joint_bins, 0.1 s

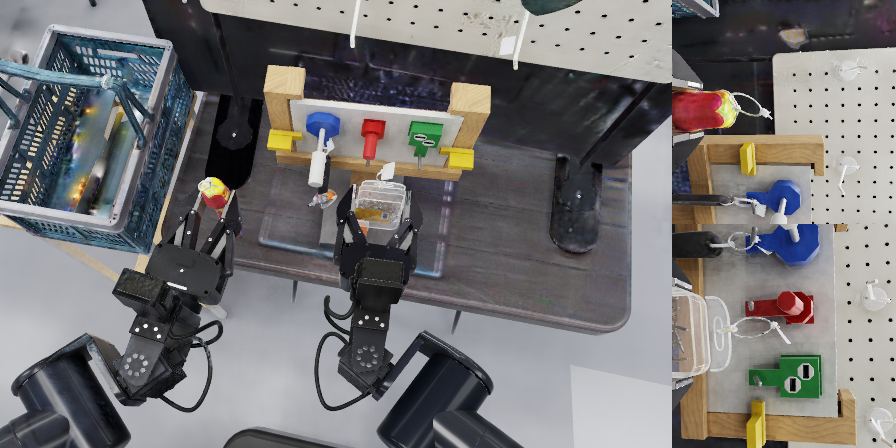R joints -24 -13 70 -81 -30 -10 -58, 500 45 208, 99 8 -7, 8 -100 -2, 62. L joints 9 50 -38 -107 31 -22 36, 446 237 233, 100 -7 -1, -7 -100 -1, 30. Camera 231 46 857, 32 7 -94, 21 -98 0

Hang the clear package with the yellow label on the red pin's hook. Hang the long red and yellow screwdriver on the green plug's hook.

128 130 128 131 129 127 128 117 128 128 128 128 128 128 128 40
